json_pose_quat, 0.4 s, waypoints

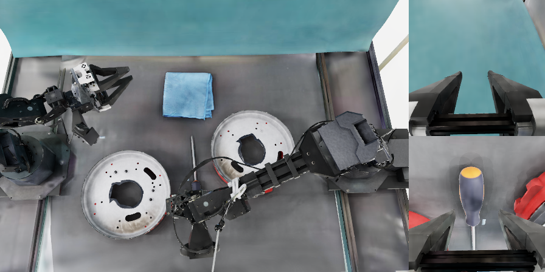R -122 0 56, 23 5 -97, -7 100 4, 54. L 147 157 269, 42 -91 0, 0 0 -100, 33. Camera -263 -14 958, 34 -2 -94, -2 -100 1
{"right": {"position": [-0.122, 0.000, 0.056], "rotation": [0.115, -0.032, 0.993, 0.022], "gripper": 0.054}, "left": {"position": [0.147, 0.157, 0.269], "rotation": [0.155, -0.151, 0.691, -0.690], "gripper": 0.033}}

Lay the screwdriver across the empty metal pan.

{"right": {"position": [-0.120, -0.006, 0.022], "rotation": [0.121, -0.034, 0.992, 0.006]}, "left": {"rotation": [0.154, -0.151, 0.692, -0.689]}}
